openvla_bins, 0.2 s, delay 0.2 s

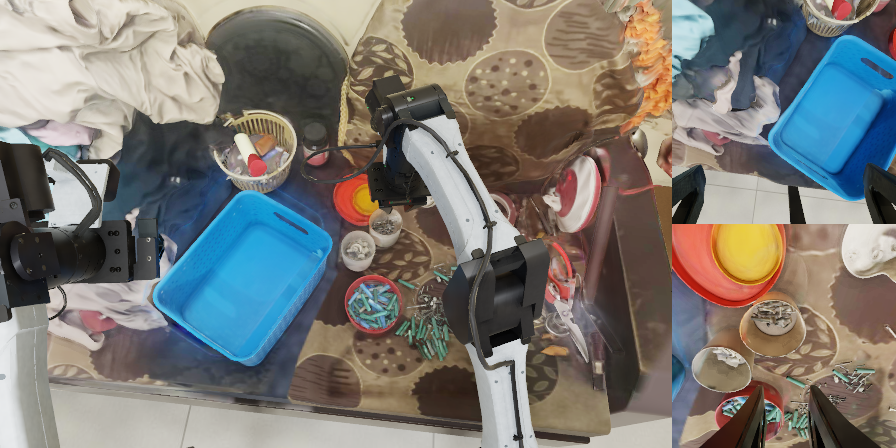R 103 -31 828, 2 45 89, 100 -8 2, 28. L -269 28 598, 0 -3 100, 100 -3 -1, 98. Camera 858, -2 -45 -89

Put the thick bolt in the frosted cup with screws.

128 128 128 128 128 128 77 128 128 128 128 128 128 255
